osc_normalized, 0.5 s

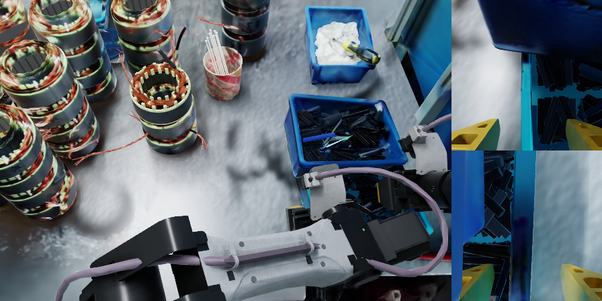R 264 -347 73, 41 16 -90, 10 -99 -14, 49. L 232 -185 77, 70 2 -71, 10 -99 7, 48. Camera -15 -21 715, 50 -2 -86, -4 -100 0

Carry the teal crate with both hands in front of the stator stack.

[0.004, -0.003, 0.006, 0.002, 0.001, 0.001, 1.00, 0.000, -0.001, -0.002, 0.000, 0.000, 0.000, 1.00]
